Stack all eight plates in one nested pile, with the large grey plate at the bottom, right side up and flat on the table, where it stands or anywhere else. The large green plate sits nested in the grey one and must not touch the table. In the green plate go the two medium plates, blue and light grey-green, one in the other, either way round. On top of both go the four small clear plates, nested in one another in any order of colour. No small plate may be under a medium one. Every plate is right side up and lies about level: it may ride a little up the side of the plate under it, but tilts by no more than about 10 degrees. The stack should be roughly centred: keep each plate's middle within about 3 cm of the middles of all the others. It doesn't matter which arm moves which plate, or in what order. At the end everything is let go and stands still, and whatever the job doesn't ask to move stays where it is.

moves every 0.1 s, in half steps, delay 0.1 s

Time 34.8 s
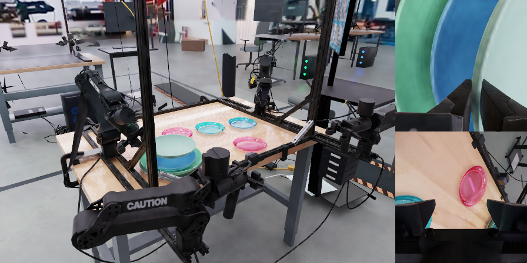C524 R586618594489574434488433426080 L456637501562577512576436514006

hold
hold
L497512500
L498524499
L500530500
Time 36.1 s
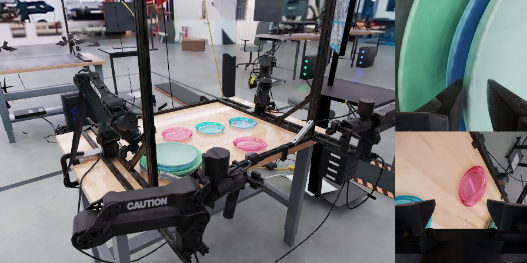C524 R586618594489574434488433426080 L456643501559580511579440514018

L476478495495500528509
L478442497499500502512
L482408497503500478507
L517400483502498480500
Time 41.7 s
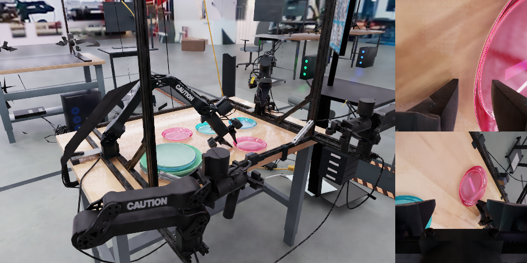C524 R586618594489574434488433426080 L547654545561579512577438517022

L497504500
hold
L498502499
L498498499
L512496501
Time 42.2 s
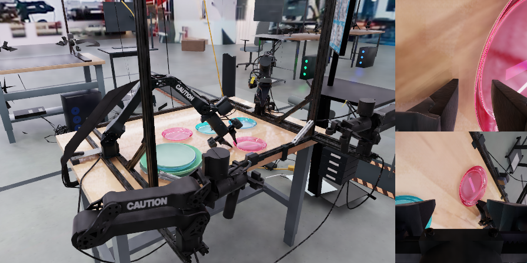C524 R586618594489574434488433426080 L546654545560579511577439517022

L524498505
L531498505
L521498505
L508498503501500498486
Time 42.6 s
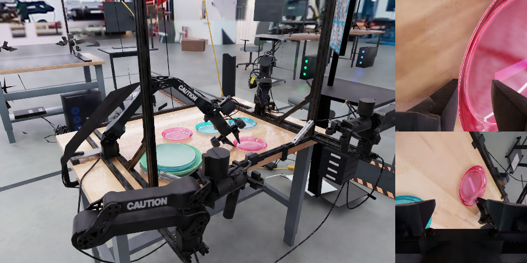C524 R586618594489575434488433426080 L550654546560579511578439517022

L500500500501500498486
L496504499500500500484
L496504499500500500492
L496492499502500494495
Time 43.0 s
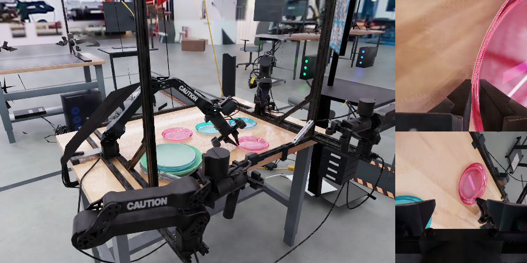C524 R586618594489575434488433426080 L551654546560579511577439517005

L497478500504500488500
L500450500504500483500
L502426501503500482496
L474414499502506487497
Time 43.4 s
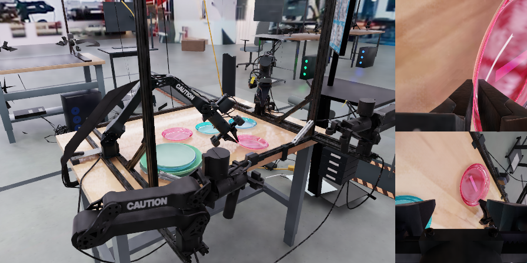C524 R586618594489575434488433426080 L551648546566574513572432516004

L445414495502512494497
L459450495501508498497
L487482498
hold
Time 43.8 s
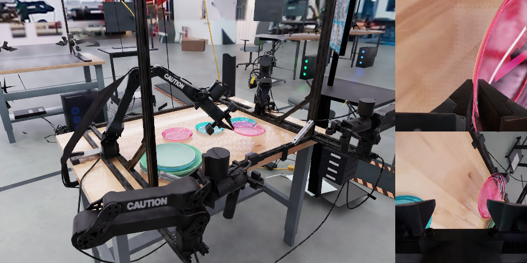C524 R586618594489575434488433426080 L544634546571570510569429511004

hold
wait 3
L494498501499502502498
L478494497500506503497
L456484493502510504498
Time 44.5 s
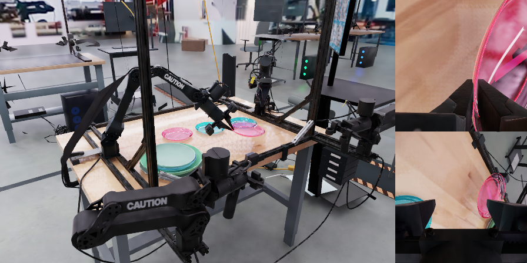C524 R586618594489575434488433426080 L543634546570571510570429511004

L434478490503516507498
L413476484503522510498
L396476477503526510498
L380478468503530510498
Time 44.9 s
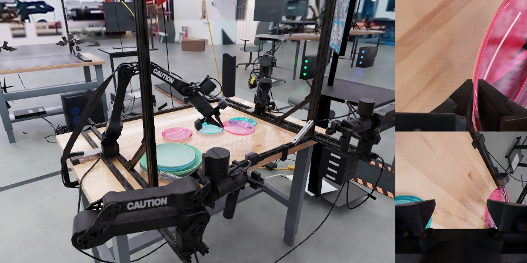C524 R586618594489575434488433426080 L529629543567574502574433502004

L369482463501530508498
L362492456500532507498
L360500449499534504498
L361510443498534503498
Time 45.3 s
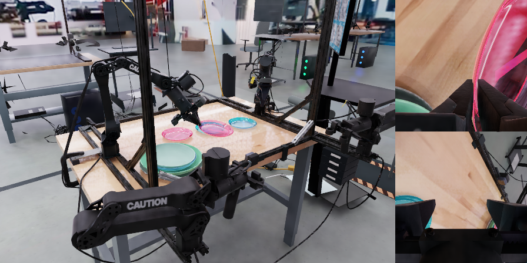C524 R586618594489575434488433426080 L503626536563577488576436486004

L368516440497532500498
L379524438497530498498
L391528442496526495498
L406530445496524495498
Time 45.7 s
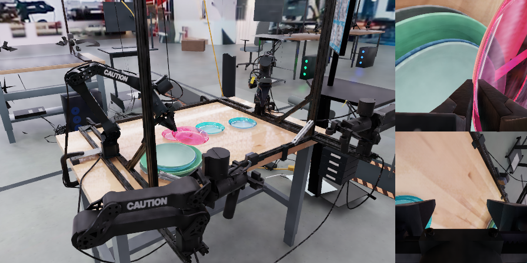C524 R586618594489575434488433426080 L477628524560576473570435472004

L424530451496520495498
L442528461496516495498
L459522471496512495498
L476512483497508498498
